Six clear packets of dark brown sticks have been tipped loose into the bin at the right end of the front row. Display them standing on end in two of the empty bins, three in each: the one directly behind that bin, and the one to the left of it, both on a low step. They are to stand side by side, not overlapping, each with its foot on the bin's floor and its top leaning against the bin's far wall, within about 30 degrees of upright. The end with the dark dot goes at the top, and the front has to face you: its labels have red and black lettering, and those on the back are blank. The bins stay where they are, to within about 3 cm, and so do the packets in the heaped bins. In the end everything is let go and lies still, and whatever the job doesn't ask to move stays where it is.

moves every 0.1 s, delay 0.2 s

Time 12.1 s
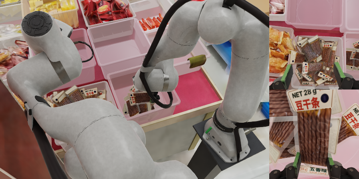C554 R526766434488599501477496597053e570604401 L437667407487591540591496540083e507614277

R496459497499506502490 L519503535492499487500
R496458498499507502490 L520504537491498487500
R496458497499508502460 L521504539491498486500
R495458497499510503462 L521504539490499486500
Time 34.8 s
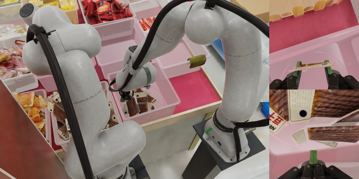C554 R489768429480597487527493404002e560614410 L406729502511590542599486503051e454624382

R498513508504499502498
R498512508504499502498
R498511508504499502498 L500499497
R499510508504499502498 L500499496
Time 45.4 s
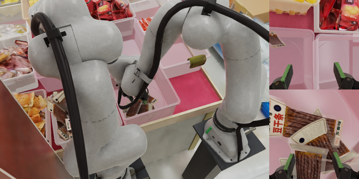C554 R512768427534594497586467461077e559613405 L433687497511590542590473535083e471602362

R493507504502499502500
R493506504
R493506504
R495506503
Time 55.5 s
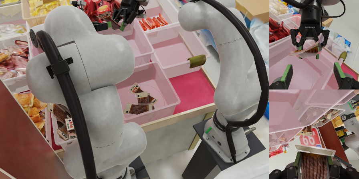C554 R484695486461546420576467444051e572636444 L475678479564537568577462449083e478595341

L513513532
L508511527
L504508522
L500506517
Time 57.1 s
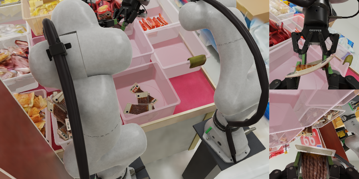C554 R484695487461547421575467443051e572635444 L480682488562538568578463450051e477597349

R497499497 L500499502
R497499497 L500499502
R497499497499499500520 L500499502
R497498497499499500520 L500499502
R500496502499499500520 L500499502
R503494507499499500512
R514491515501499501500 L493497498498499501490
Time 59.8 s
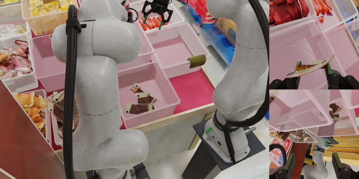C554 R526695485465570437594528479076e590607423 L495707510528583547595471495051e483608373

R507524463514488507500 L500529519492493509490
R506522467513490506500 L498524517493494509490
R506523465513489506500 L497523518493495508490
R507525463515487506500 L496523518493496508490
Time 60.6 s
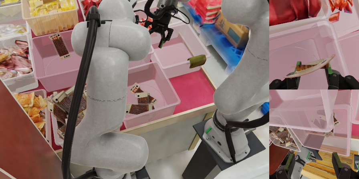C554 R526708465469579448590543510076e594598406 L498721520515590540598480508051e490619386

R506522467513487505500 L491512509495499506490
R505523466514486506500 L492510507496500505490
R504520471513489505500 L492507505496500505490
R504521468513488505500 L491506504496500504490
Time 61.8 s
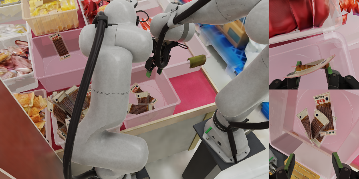C554 R528728437476591466569541560076e600593386 L498728526512592538598483512050e491627392

R501513481508492503500 L492500497497501504490
R500510485507493503500 L492500497497501504490
R500509488506494503500 L492500497497501504490
R499509489505495503500 L491500496497501504490
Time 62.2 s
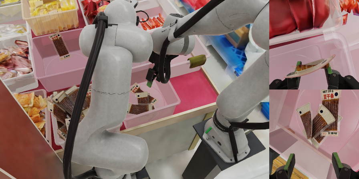C554 R528733429477593471560537571076e601593383 L498729527512592538598483512050e492628392

R499508489505496502500 L493500497497501503490
R499507491504496502500 L495499498
R498505493503497502500 L498500499
R498505494503498502500
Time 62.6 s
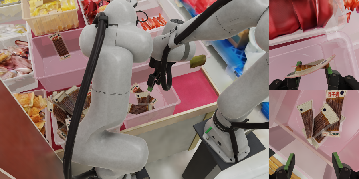C554 R528736425478594474555534577076e601593381 L496729526509593536598486511050e492628393

R498505494503498502500
R498505493503498502500
R498504495503498501500
R498502497
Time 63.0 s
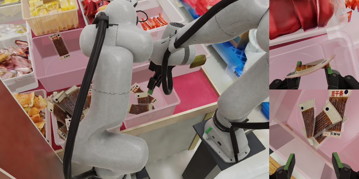C554 R528737423478594476552532579076e601593381 L496729526509593535598486511050e492628393

R498501500
hold
hold
hold
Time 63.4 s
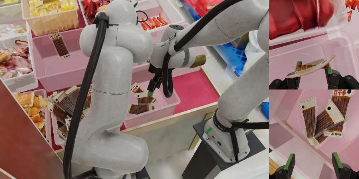C554 R528737423478595477551531580076e601593380 L496729526509593535598486511050e492628393

hold
hold
hold
hold
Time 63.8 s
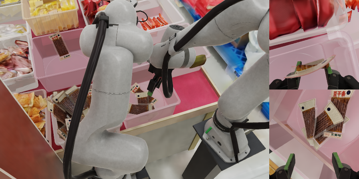C554 R528738423477595477551531580076e601593380 L496729526509593535598486511050e492628393

hold
R499505499499500500460 L500500501
R497510498498500499460 L501501501
R492523496496499498460 L502502503
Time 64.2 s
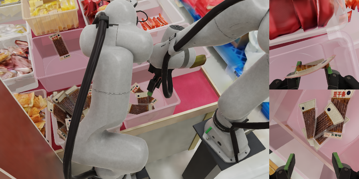C554 R528738423477595477551532580073e601593381 L496729526509593535598486511050e492628393

R487535494495498496469 L503503505
R482546492494497495479 L504504507
R479549492493497495490 L505505508
R480545494494497496500 L505505508
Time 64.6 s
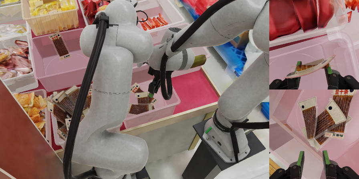C554 R527744420480595474551532580031e594594387 L496729527509593536598486511050e492629393

R482541495495498497500 L505505507
R484535496496499498500 L505504506
R485530496497500499500 L504504505
R487524497 L504503504
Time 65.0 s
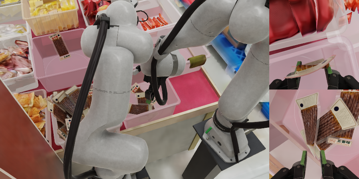C554 R524755418483594470550534580031e584598396 L497731529509593536598486511050e492631395

R489520497 L504503504
R490518498 L503503503
R491516498 L503503502
R491516498 L503503502
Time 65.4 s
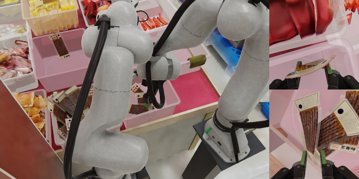C554 R522759417483594470550535579031e580600400 L497731530509593536598486511050e492632395

R492514499 L503502502
R492513499 L503502502
R492513499 L502502501
R493511499 L502502501
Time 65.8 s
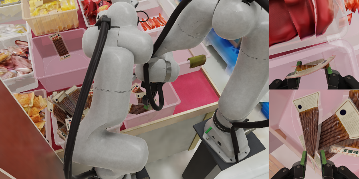C554 R522761416483594469550535579031e578601402 L497732530509593536598486511050e492633396

R493509500 L502502501
R494507501 L502501501
R494506501 L502501501
R494506501 L502501501
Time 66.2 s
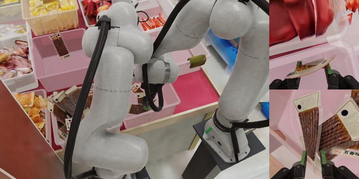C554 R522762416483594469550535579031e576602403 L497732530509593536598486511050e492633396

R494506501 L502500500
R495506501
R497505501
R498503501
hold
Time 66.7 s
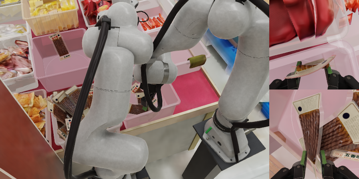C554 R520764416483594469550535579031e575603404 L497732530509593535598486511050e492633396

hold
R501498501
R502498501
R501498500
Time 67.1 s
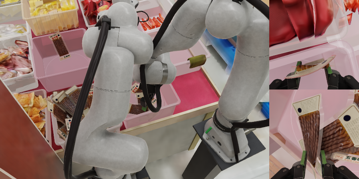C554 R520764416483594469550535579031e574603405 L497732530509593535598486511050e492633396

R501498500
R501498500
R501498500
R501498500
R501498499
R501498499
R501498499
R501498499
R501498499
R501499499
R502499498
R502500498
R501500498
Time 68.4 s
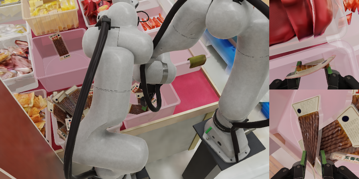C554 R520764416483594469550535579031e574603405 L498732530509593535598486511050e492633396

R500500499
hold
hold
R500499500499499500469
R500499500499499500469
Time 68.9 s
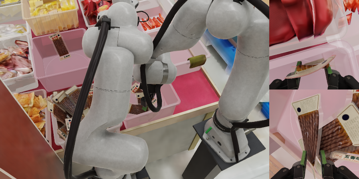C554 R520764416484594469550535579031e575603405 L498732530509593535598486511050e492633396

R500500500499499500472
R500500501500500499482
R501502503500500499486
R501502503500500499489
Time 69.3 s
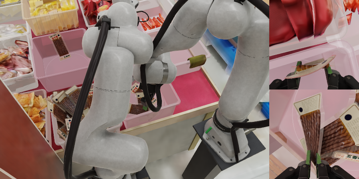C554 R520763415483593468550536579011e575603404 L498732530509593535598486511050e492633396

R501502503500500499490
R501502503500500499490
R501502502500501499490
R501502502
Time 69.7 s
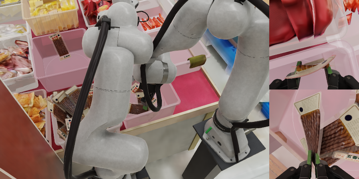C554 R520763416484593468549536580010e575603404 L498732530509593535598486511050e492633396

R501502502
R501502502
R501502501
R500502501
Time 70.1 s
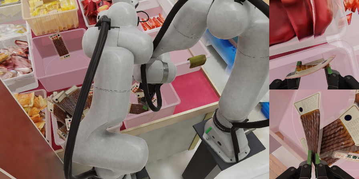C554 R520763416484593468550535579010e575603404 L498732530509593535598486511050e492633396

R500502501
R500502501
R500502501
R500502501
R500502501
R500502501
R500502501
R500502501 L500500500500499500517
R500502501 L500500499500499500517
R500502501 L500500499500499500517
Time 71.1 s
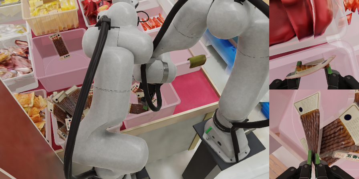C554 R520763416484593468550536579009e575603404 L498732530509593535598486511053e492633396

R500502501 L500500499500499500510
R500502501 L500500495
R500502501 L501500491
R501497502 L502494482
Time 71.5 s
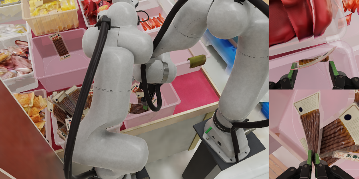C554 R520763416484593468550536579009e575603404 L498732530509593536598486511067e492633395

R501492503 L504488474
R502479505 L506475465501500501517
R503466507500499502491 L507465458501500501517
R502452511498497505491 L506458455501503500513
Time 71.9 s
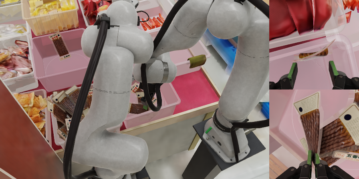C554 R520763416485594468550535579009e576602403 L498729526510593535598486511070e492628392

R503441513496495508492 L504456454500506499500
R502438514493491512492 L500464458500512498500
R501438515492488516493 L498473462500517497500
R500452510494489514493 L497486471499515497500
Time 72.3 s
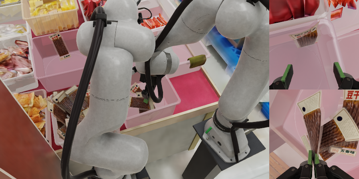C554 R521752422482592465547540579007e583599400 L501716516512593535599485507083e491617383

R497455511493488516493 L496491475500518496500
R495455511492486517493 L498493478500521494500
R493462508493488515493 L499496483500517495500
R492458512493488517493 L498494483501518494500
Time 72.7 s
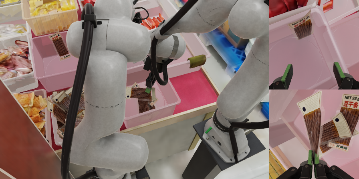C554 R522739429473585455532552579007e591596397 L500710508522592532597481488083e487610376

R492455513493487519493 L499492482503521493500
R492460509494489517493 L500493485503517494500
R491457512494489519493 L498492484503518494500
R491453513494487521493 L499490483504520493500
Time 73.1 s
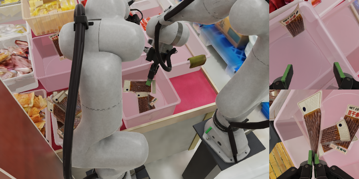C554 R522731434466579448519560578007e593596398 L499708504531591529593477473083e483609374

R489460510495489518493 L500492486504517493500
R489458514494489520493 L498491485505518493500
R489456516493488522493 L498491483506520492500
R488464512494490519493 L499493486505516493500
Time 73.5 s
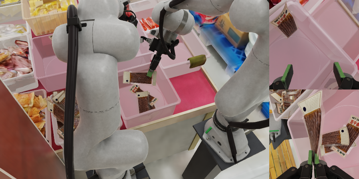C554 R523722439460571442504565576007e595596400 L498706500540588526586474456083e480607372

R490464518494491521493 L498492486506517492500
R491462521494490524493 L499490484508520491500
R494460527493490527493 L499488482510522489500
R495459533493491529493 L497487481511523488500
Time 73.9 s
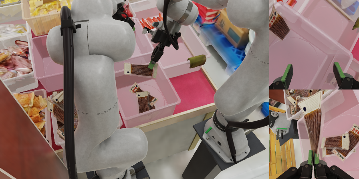C554 R524714444455561434488568572007e595597405 L498703496550584522575471440083e477606370

R496461535493492529493 L496486481513522488500
R496462535493492529493 L496486481514522488500
R495463533494492529493 L497486481515521487500
R494464533495493528493 L498485481515521487500
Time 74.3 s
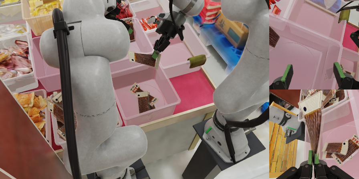C554 R529705455448544427467568565007e595602415 L497698489564575517553472420083e473606368

R493465531495494527493 L498485482516520487500
R493464530495495527493 L497485483517519486500
R492466526496495525493 L497485484518518486500
R492467524497496523493 L496485484519517485500
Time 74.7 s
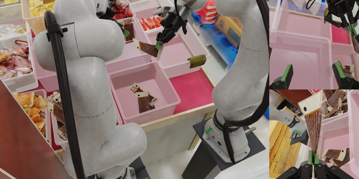C554 R532700464444531423452564561007e594607425 L496694482576564511531480407083e470605367

R491469520498497521493 L496486485520516485500
R490470517498497519493 L496486485520515484500
R488472512499497516493 L497488487520513485500
R487474509500498514493 L497490491518511486500
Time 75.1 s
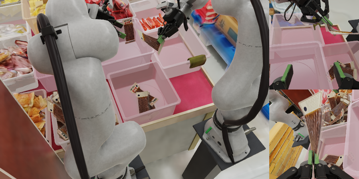C554 R534697470442522422444559558007e595611431 L494689476585552507512494401083e467605366

R486475506500498513493 L497492494516509488500
R486475503500498512493 L498495499511505491500
R487475502500498512493 L498496501510504491500
R487476503500499512493 L499496501510504491500
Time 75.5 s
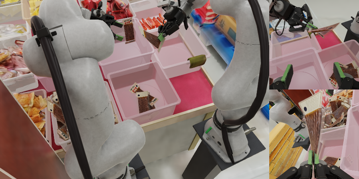C554 R534697471442521421443558558007e595613433 L494687472590544505503505400083e465606365

R487476503500499512493 L498496500510504491500
R487476503500499512493 L497497501509503492500
R487475502500499512493 L496497502508502492500
R487475502499499512493 L497497502508502492500
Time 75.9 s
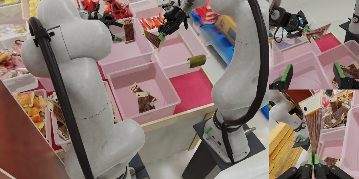C554 R534696472442520421442557557007e595613434 L494685470592539503498513401083e464606366

R486476502499499511493 L497498504506501493500
R486476502500499511493 L498500505505500495500
R486477502500499511493 L498500507504499496500
R486476501500498511493 L499500507503499496500
